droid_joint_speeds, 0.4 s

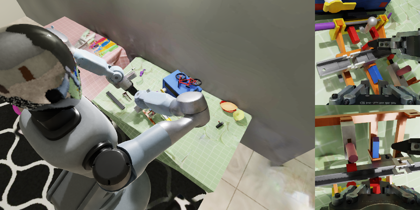R joints -153 -81 85 94 -25 -29 -46, 504 62 78, 53 12 -84, 17 95 24, 17. L joints -19 -34 89 -97 -99 19 7, 446 111 77, 21 -61 -77, -56 -72 42, 16. Camera -15 -393 1122, 41 36 -84, 67 -75 0

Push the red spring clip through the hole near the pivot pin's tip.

[0.00, 0.00, 0.00, 0.01, -0.01, 0.00, 0.00, 0.69, 0.00, 0.00, 0.00, 0.00, 0.00, 0.00, 0.00, 0.86]
